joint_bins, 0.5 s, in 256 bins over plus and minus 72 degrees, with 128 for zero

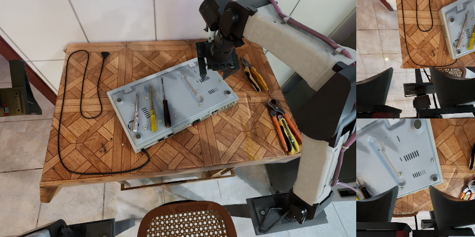R joints 23 125 119 -68 9 21, 426 -144 120, 31 -5 -95, 0 -100 5, 72. L joints 12 77 83 -68 6 10, 278 359 229, 49 -1 -87, 1 -100 1, 86. Camera 46 58 589, 44 -12 -89, -13 -99 7

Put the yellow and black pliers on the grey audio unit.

96 144 156 119 115 92 210 128 128 128 128 128 128 255
